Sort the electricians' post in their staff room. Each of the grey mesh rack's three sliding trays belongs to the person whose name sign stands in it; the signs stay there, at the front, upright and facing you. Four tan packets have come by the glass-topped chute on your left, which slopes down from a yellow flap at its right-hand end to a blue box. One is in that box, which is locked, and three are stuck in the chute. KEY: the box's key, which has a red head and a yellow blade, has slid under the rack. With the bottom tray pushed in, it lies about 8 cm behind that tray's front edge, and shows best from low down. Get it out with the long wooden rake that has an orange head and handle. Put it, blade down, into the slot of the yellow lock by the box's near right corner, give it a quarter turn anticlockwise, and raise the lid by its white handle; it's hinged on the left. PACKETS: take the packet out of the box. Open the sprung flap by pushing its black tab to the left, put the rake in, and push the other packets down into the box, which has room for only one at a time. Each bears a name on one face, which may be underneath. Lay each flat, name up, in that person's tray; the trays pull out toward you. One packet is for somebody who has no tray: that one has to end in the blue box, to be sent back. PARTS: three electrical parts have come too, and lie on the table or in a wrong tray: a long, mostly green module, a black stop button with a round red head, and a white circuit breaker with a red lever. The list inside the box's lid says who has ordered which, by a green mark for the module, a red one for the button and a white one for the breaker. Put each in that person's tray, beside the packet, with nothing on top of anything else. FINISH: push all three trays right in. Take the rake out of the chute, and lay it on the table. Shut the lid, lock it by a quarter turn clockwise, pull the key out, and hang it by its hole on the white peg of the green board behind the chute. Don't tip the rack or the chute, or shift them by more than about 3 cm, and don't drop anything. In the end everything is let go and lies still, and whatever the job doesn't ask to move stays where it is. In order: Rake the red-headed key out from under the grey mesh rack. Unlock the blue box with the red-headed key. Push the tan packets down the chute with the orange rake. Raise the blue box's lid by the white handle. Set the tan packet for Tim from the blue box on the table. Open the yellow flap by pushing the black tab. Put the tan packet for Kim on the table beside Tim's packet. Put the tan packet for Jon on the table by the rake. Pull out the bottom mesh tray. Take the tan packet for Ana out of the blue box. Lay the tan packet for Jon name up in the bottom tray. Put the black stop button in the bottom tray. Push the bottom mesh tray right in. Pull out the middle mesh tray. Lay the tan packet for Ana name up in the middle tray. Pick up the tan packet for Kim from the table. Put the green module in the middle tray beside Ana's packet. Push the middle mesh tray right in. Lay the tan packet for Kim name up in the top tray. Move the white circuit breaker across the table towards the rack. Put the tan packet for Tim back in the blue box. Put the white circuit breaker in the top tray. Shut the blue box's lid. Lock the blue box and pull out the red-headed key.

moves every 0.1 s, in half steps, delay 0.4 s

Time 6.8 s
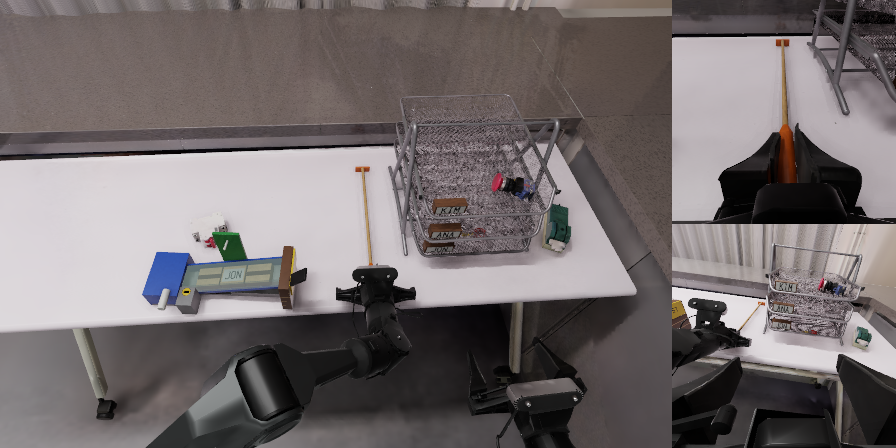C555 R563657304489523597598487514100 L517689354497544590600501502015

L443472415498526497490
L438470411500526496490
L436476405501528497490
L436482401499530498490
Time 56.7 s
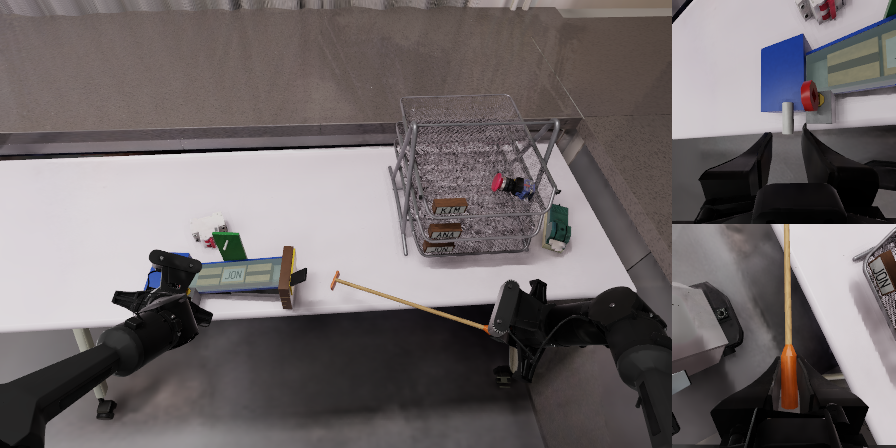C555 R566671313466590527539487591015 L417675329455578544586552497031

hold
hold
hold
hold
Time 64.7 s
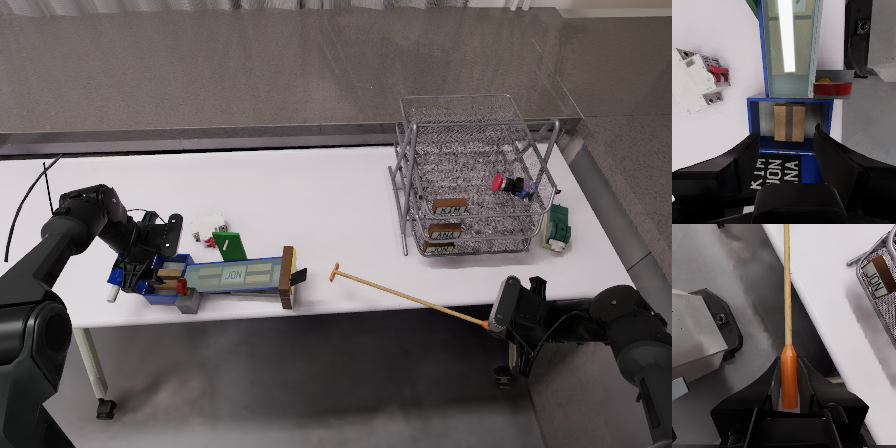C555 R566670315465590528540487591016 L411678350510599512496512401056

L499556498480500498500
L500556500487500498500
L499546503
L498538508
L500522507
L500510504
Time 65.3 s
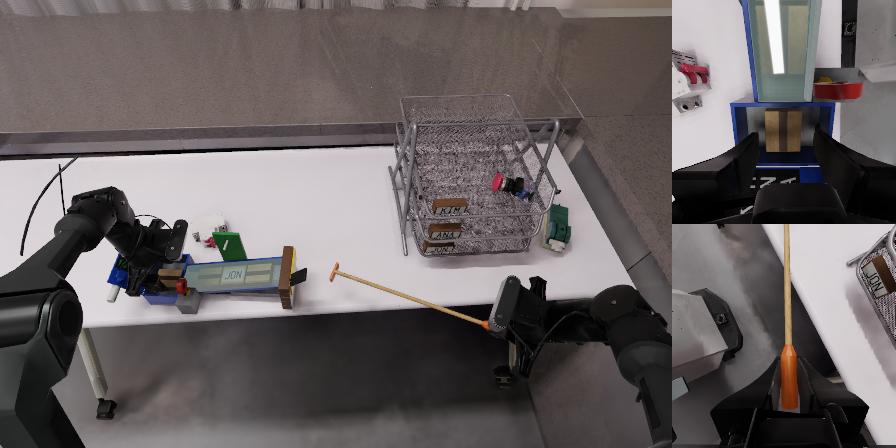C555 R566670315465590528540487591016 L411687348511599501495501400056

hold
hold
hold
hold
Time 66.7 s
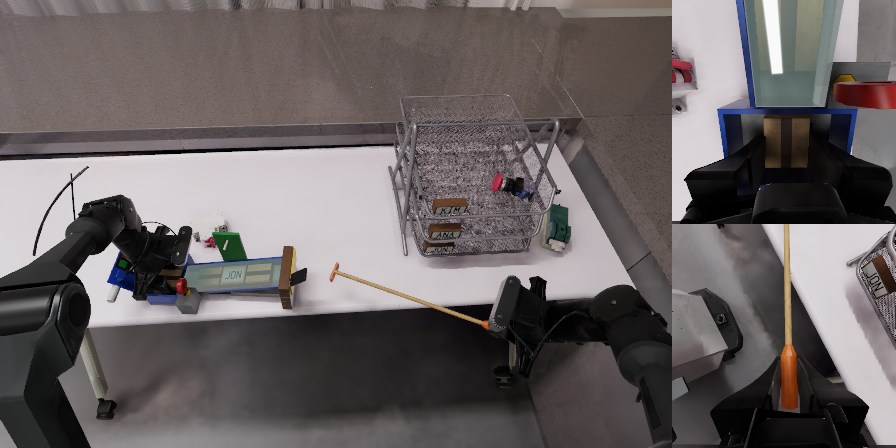C555 R566670315465590528540487591016 L411692350511599502496502400042

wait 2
L502482492497500499500
L503464482
L499422487513496502500
L492390495528494504500
L480362493536482506500
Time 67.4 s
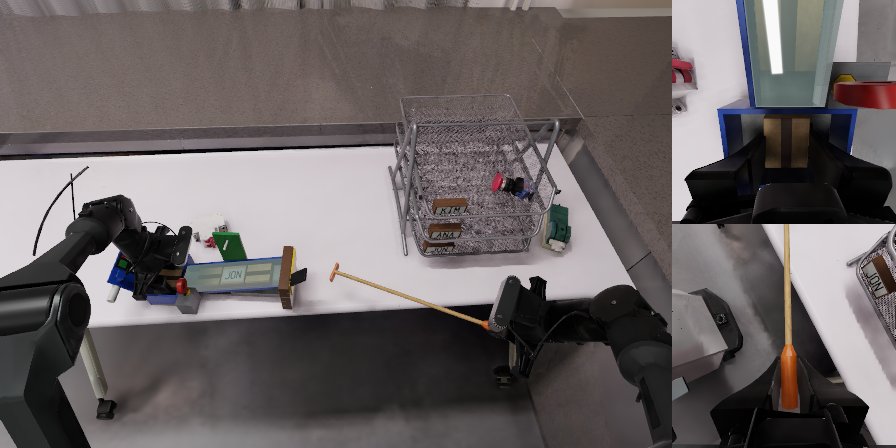C555 R566670315465590528540487591016 L411692349511599501496502400042

L469350491540472504500
L454354481540460504500
L447362473536454502500
L429398475527442498500
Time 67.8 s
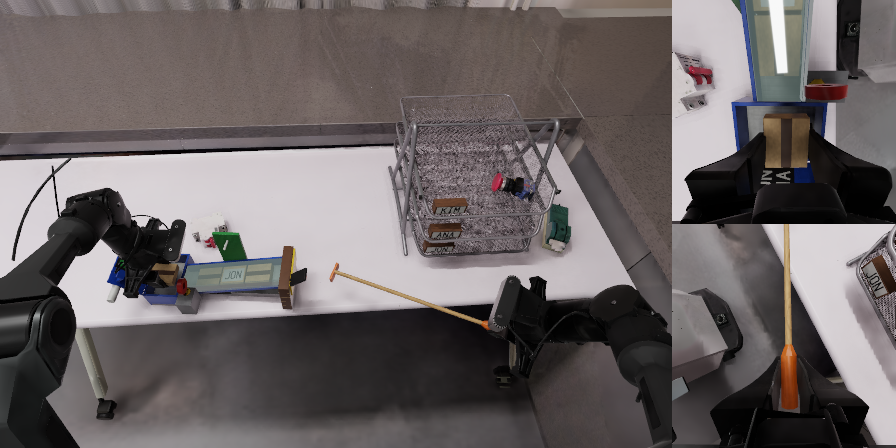C555 R566670315465590528540487591016 L411676347510599512497512401042

L412428481520432495500
L400466492511428491500
L398488500507428489500
L383518511501424486500
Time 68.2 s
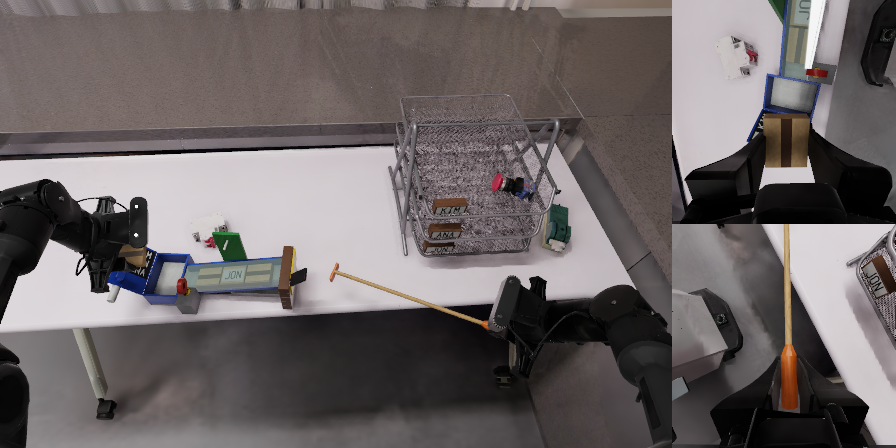C555 R566670315465590528540487591016 L404652343504595532519531407042

L368546521497418483500
L377590532487432482500
L394618537483448482500
L418632535479464485500
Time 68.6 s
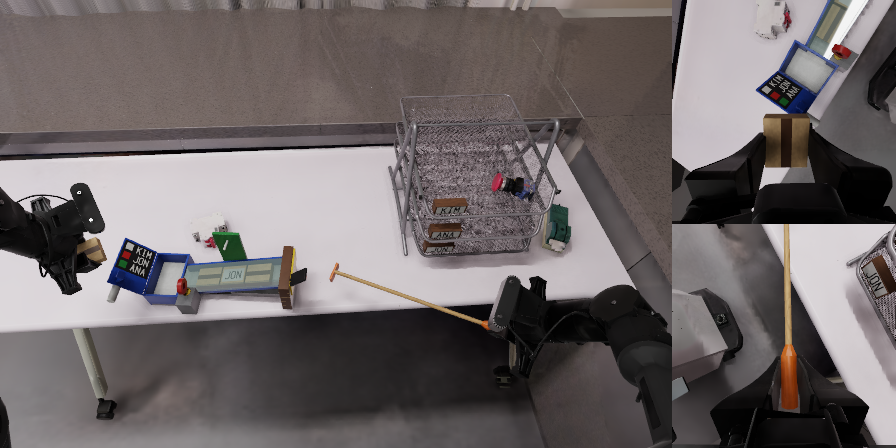C555 R566670315465590528540487591016 L389648339496594534556531423042

L436632529480474486500
L451616520484480489500
L462602514486484492500
L473580509492488495500
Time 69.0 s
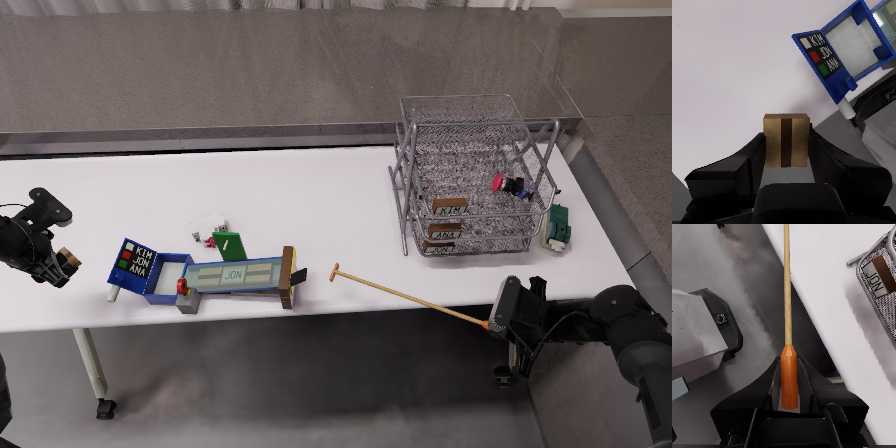C555 R566670315465590528540487591016 L372666342498598521581514442042

L481564507497490499500
L486548508501494502500
L489540509504496502500
L490534506
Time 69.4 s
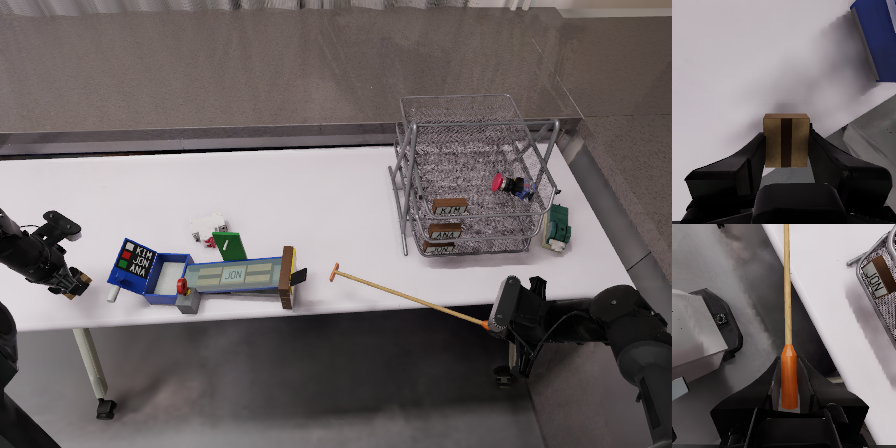C555 R566670315465590528540487591016 L368685342505599509586500448042

L491528508
L491516508
L492508507
L493504504
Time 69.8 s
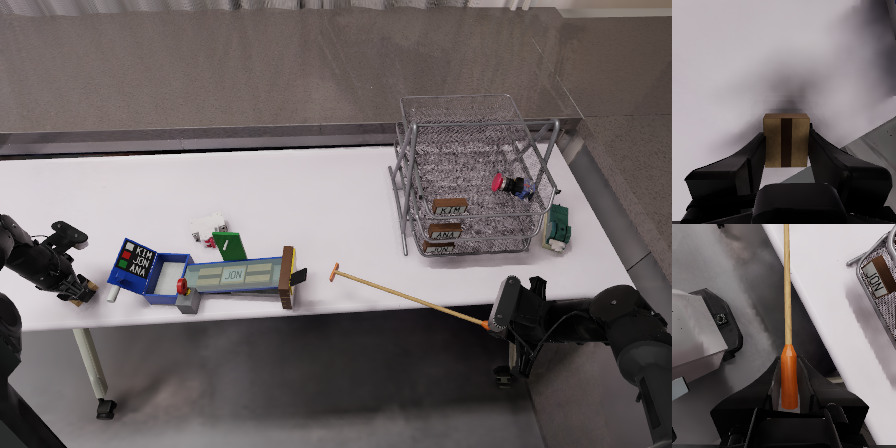C555 R566670315465590528540487591016 L367692343505600508586500450042

L493502504
L493502504504498502518
L493500504504498502518
L497500502501498502511
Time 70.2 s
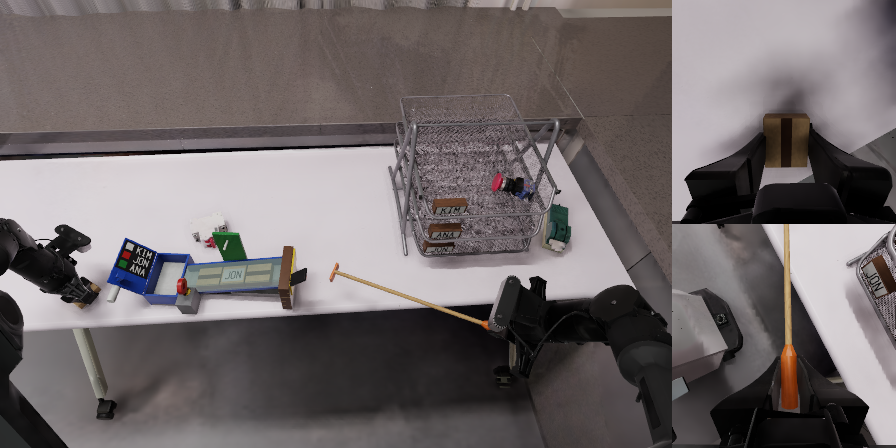C555 R566670315465590528540487591016 L367694343505600509587500450042

hold
hold
hold
hold
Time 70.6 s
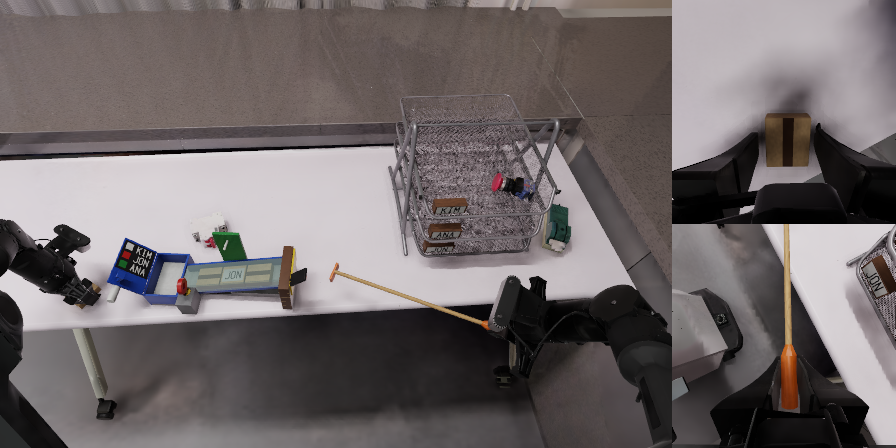C555 R566670315465590528540487591016 L366695344504599510587502451058

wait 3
L498468501
L501436502
L522398522512492500500
L545374541523482500500
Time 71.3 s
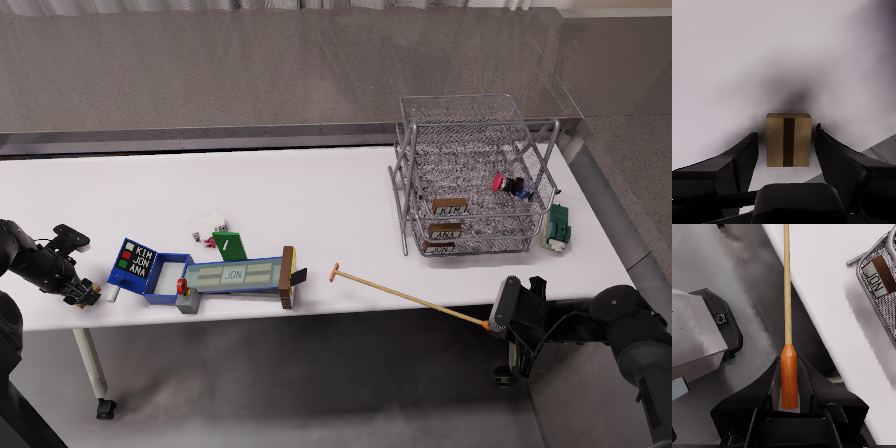C555 R566670315465590528540487591016 L366695344504599510587501451058

L569366554530476496500
L586366558533474492500
L597372549532474488500
L599374541531474486500
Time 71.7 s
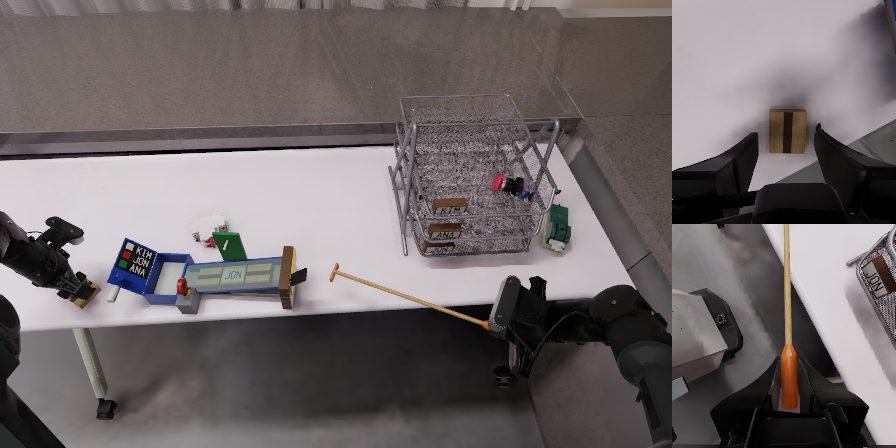C555 R566670315465590528540487591016 L368683346502599514589504455058

L609386523524478490500
L619400508518482494500
L629418486510488506500
L629430470508492516500
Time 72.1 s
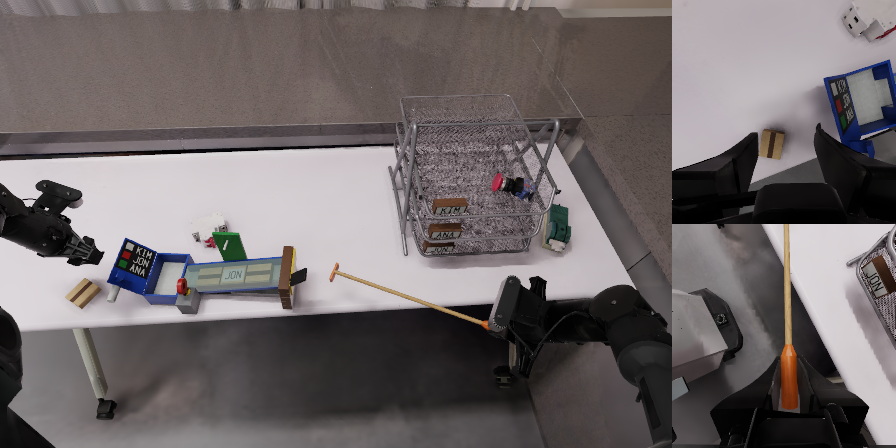C555 R566670315465590528540487591016 L381662354503595531595507469058

L620436452511496533500
L611438443515498545500
L597430447531500552500
L588420457543504553500
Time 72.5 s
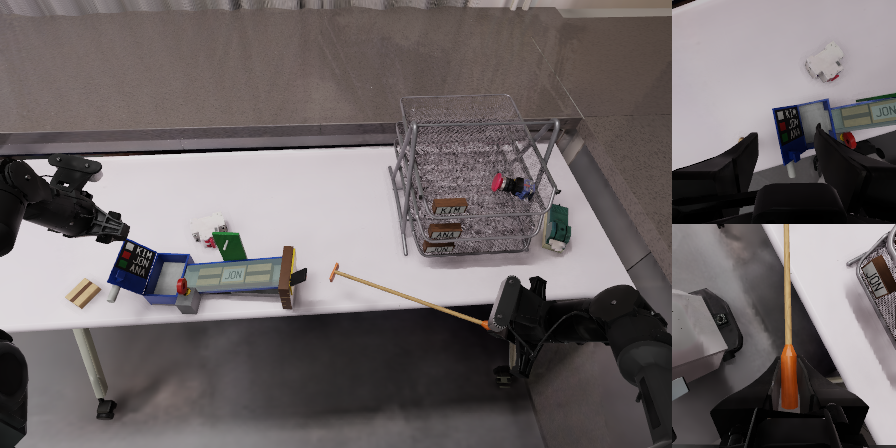C555 R566670315465590528540487591016 L403647352499593536597510477058

L597424472559506540500
L610430486566510526500
L626466497562512503494
L637494502554516489494
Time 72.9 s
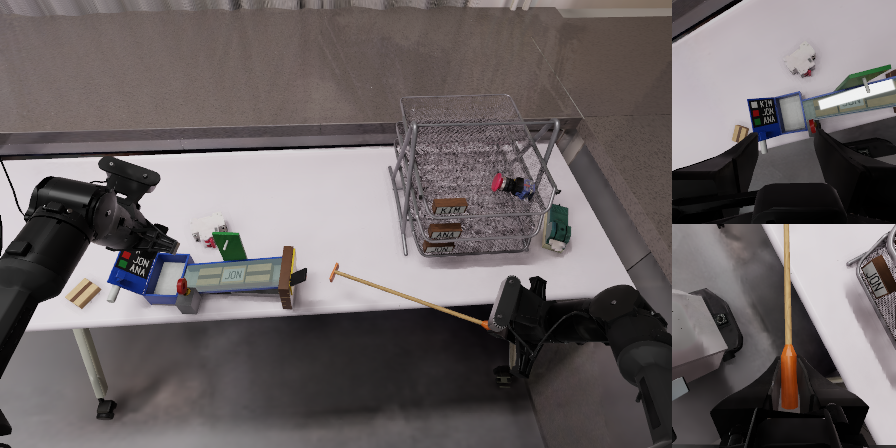C555 R566670315465590528540487591016 L422637339477586545591535479058

L637534500538516477488
L634556495525514471488
L629572481513514471488
L625582472506516471488
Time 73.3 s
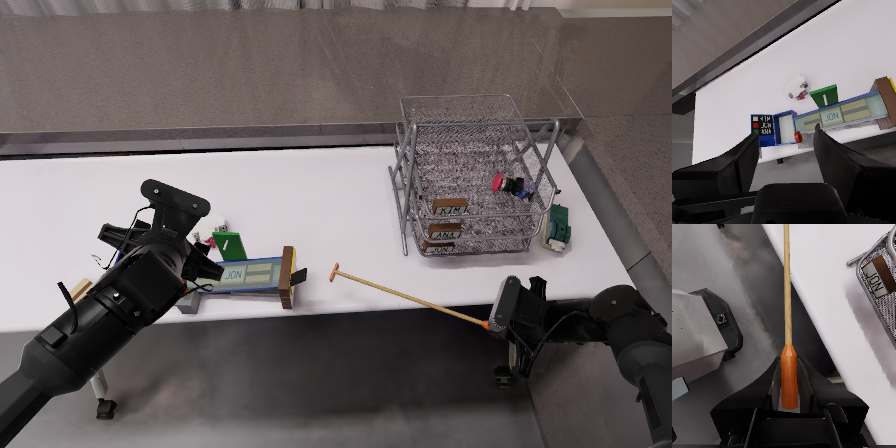C555 R566670315465590528540487591016 L441631333476568569589544487053

L615586462501516474488
L608586454499516475488
L592576455498514480488
L580568455495514484488
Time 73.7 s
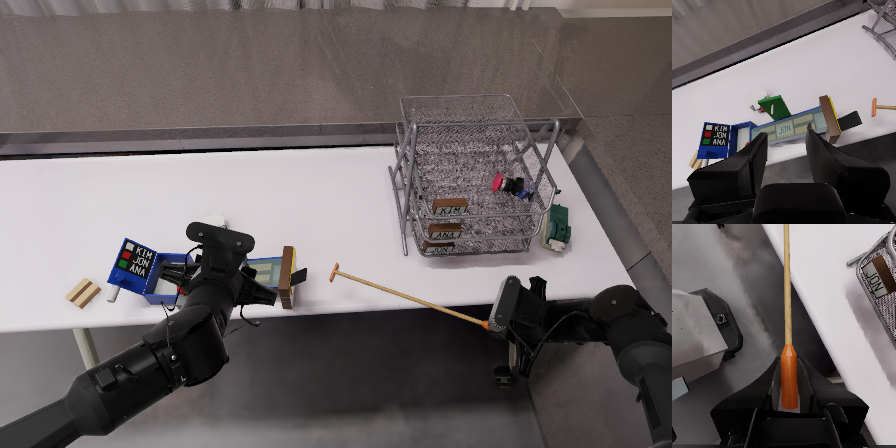C555 R566670315465590528540487591016 L461642328494566575596524486035

L565554461497512488488
L557544466498512492490
L537528485502510499492
L522516498506508506495
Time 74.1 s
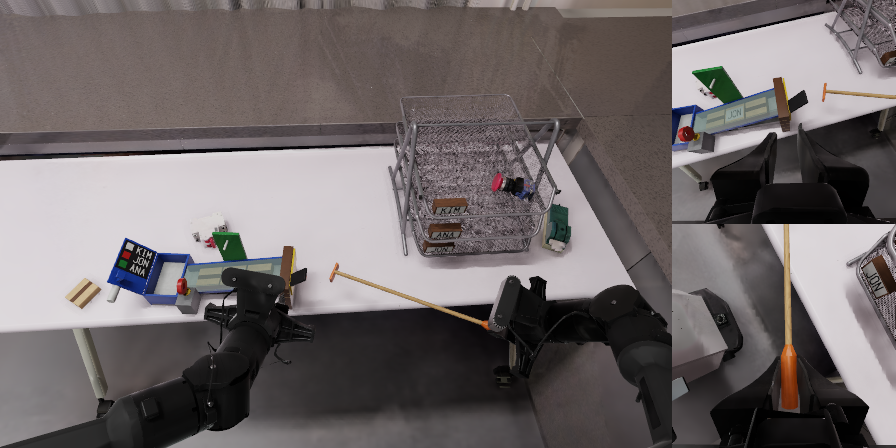C555 R566670315465590528540487591016 L476654318510569572598505481017

L511512507506508510500
L508510509507508512500
L505510509507508512500
L505510509506506515500
